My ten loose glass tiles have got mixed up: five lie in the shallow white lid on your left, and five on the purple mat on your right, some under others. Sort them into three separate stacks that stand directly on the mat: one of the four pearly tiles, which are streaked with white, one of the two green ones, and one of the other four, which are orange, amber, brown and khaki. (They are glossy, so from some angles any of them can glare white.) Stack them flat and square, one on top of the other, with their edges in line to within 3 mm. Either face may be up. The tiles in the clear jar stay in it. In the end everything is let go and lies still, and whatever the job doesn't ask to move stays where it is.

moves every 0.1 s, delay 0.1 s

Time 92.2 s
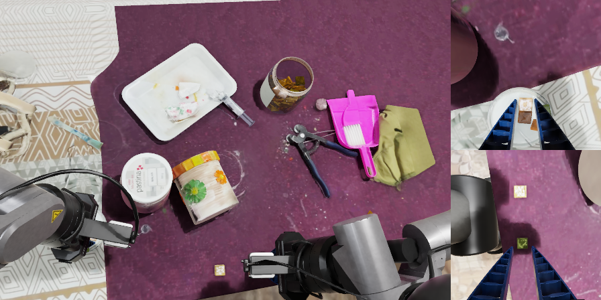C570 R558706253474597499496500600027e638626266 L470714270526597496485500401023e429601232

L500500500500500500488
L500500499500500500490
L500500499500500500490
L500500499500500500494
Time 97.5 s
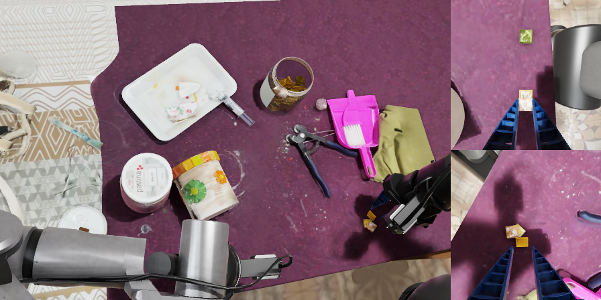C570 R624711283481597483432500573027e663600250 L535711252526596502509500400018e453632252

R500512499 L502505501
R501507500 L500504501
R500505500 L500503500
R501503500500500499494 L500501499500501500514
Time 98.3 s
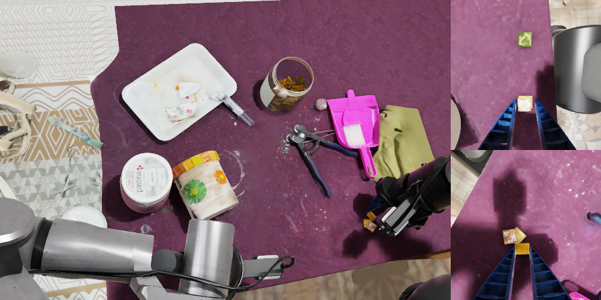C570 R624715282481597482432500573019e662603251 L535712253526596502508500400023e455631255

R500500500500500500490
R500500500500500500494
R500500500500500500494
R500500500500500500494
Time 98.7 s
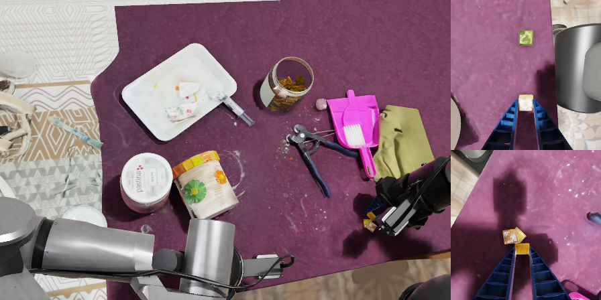C570 R624715282481597482432500573018e662603251 L535712253526597502508500400021e455631255

R500500500500500500504
R500499500 L500499500500500500507
L500498500500500500507
R500494500 L500494500
R501489500 L500490500
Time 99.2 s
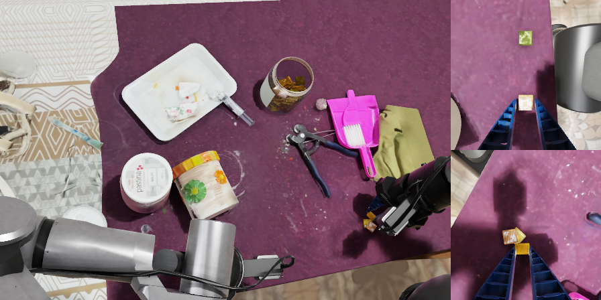C570 R624714282481597482432500573018e662603251 L535712252525597502508500400026e455631255

R501481501 L500482502
R500476502 L500476502e499481511
R500484502 L501484502e499485509
R500494502 L500495502
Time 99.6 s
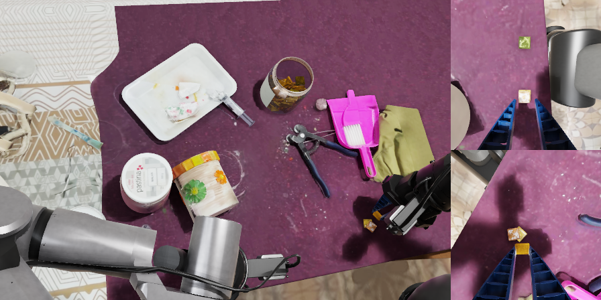C570 R624708282481597482432501573018e663599250 L535705253526597502508500400027e455627258

hold
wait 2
R490497496500504500500 L487498502500497500500
R479496492500507500500 L475496505500493500500
R464496486501509500500 L460495508500488500500
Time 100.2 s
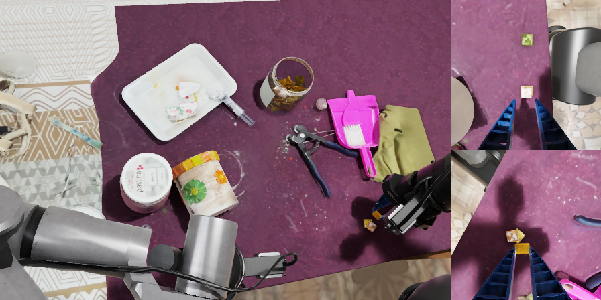C570 R621706281481597482435501576018e663598249 L532704253525597503511500401027e451623256

R455496481501512500500 L451494510500485499500
R450496478500511501500 L445496511500482500500
R449498478500510501500 L445497511500480501500
R449499479500509501500 L445499510499479501500
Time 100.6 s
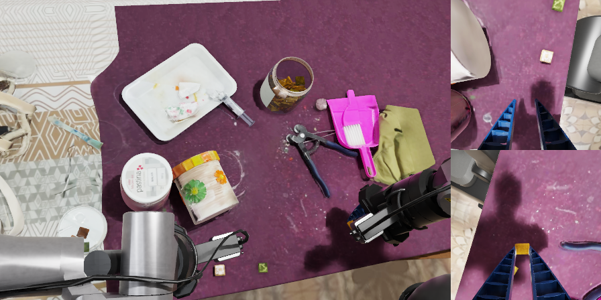C570 R604705274479597487451501587018e662599251 L512702258525596509532500405027e436611243

R449500478500509502500e488524512 L445500510499478500500
R450501478500509501500e485529513 L444502512500476501500
R449502476500510501500 L445502511500474501500
R449502477500509502500 L450503509500474501500e494479473
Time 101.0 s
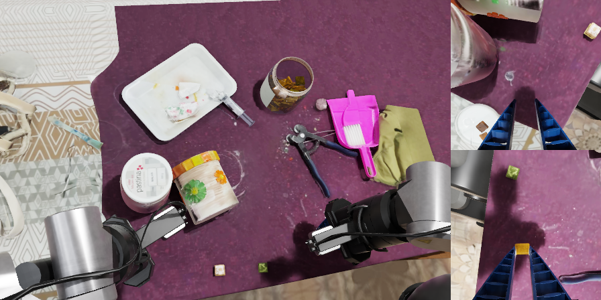C570 R584705267477597492466500594018e656608257 L491702263521596516561499421027e429597229

R449503477500509502500 L452504509500475501500
R449504477500510501500 L458505507500475500500
R448504476499511501500 L460505507500474501500
R455504479499510501500e462537506 L469504506500479501500
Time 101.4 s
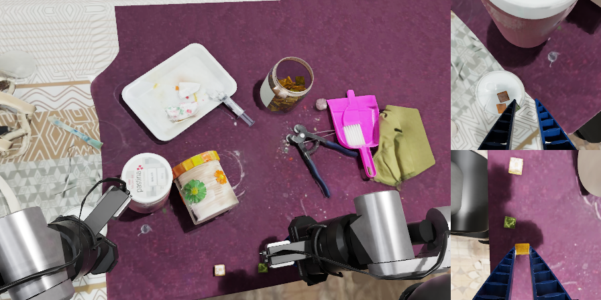C570 R562707258475597497485499599019e642623264 L471703267513597523589499454027e427590222

R462505483500509501500e465531503 L476503505500483501500
R473505488500507501500 L483503504500487500500
R482504490499504500500 L488502503500491500500
R492503495 L494501501500496500500
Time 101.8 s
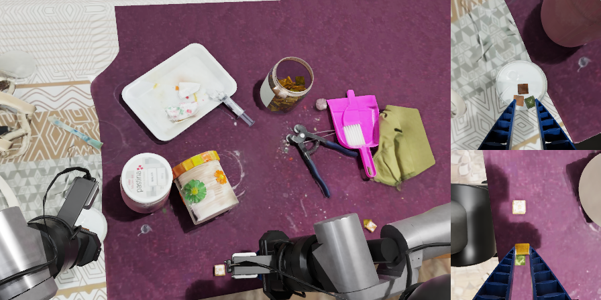C570 R551708254474597499495499600019e632632266 L465704269508597524596499471027e427589220

R496501498e495498504 L497500500
Re499496503
L498501500
hold
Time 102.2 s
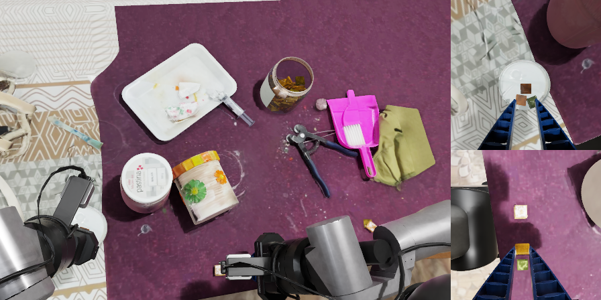C570 R549709253475597499496500600019e629633267 L464704269508597525596499472027e427589220

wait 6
R498504499 L501506502
R497507499 L503513504
R497510499 L503518503500501501500
R497511499e495499503 L502520501
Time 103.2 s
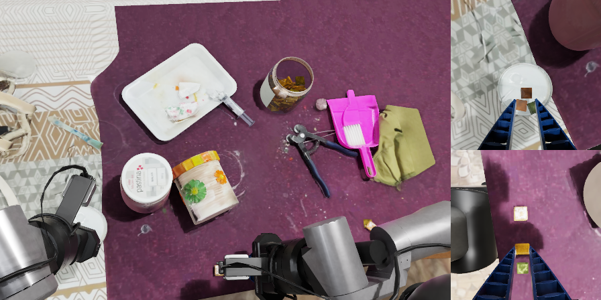C570 R548711253475597499496500600019e628634267 L464708270508596525596500472027e427592221

R498509499e496496505 L501517498
R500506501 L500512497
R500503501 L499508498
R500502500 L499505498
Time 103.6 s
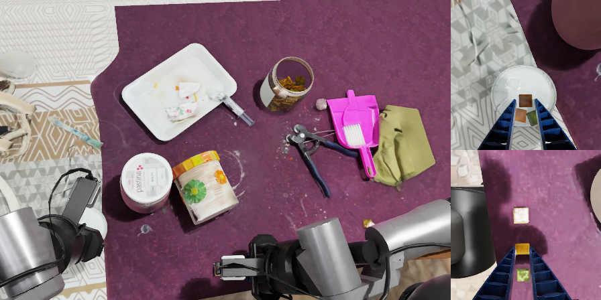C570 R548714253475597499496500600019e627634267 L465713271507596525596500471027e427598223

R500501500500500501514 L500503498500500500494
L500502498500500500494
R501501500500500500496e499496503 L500501498499500499488
R501501500500500500489e498496503 L500501498499500500488
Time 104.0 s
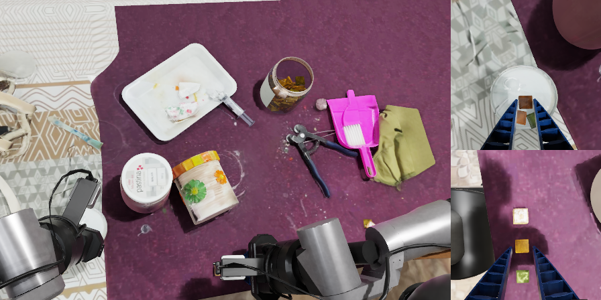C570 R547714252474596499496500600027e627633267 L465714271508596525596499471019e427598223

R501500501501500500494 L498501498499499501490
L498500498500500501490
L498500498500500500494
L499501498499500500494
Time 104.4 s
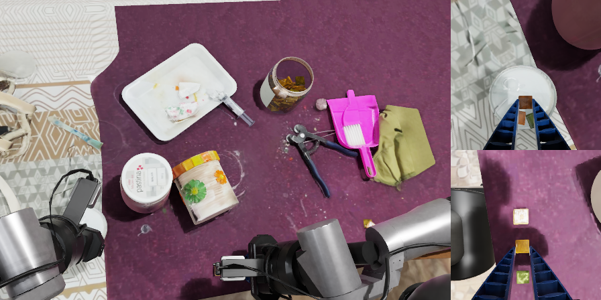C570 R547714253474596499496499600020e627633268 L465714271508596526596500471018e427599223

L499501498499500500494
L499501498499499500504
R501499500500500499507 L499500498
R501498500500500499507 L499499499
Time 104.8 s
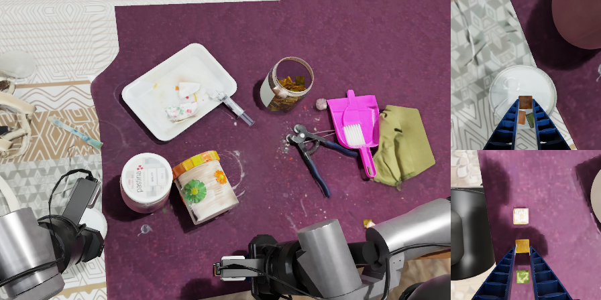C570 R548714253474597500496499600023e627633268 L465714271508596525596499472018e427598223

R499494500 L499494499
R498489500 L499490499
R498481501 L500482499e499488493
R498476502 L500476501e499483492
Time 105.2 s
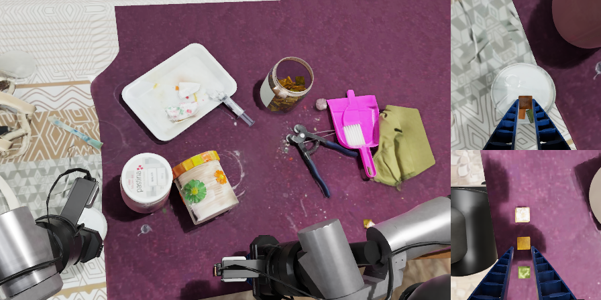C570 R548710252475597499496500600026e626631269 L465710270508597525596499472018e427596222

R498484502e498485509 L499484500
R498494502e499490506 L499495499
hold
hold
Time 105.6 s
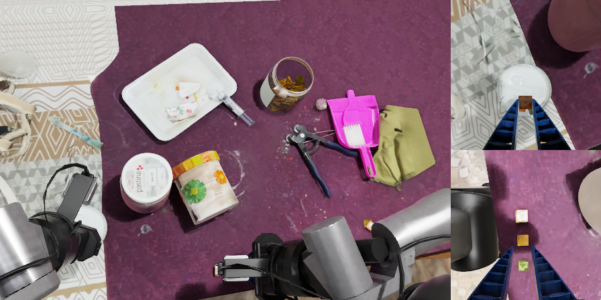C570 R548706253475597500496499600026e626628271 L464707270508597525596499472018e427592220

hold
R511498504500504501500 L507496498500507500500
R523496507500507501500 L514493497500513501500
R538495511499511500500 L525490495500519500500
R546494513499513500500 L533489493500524500500
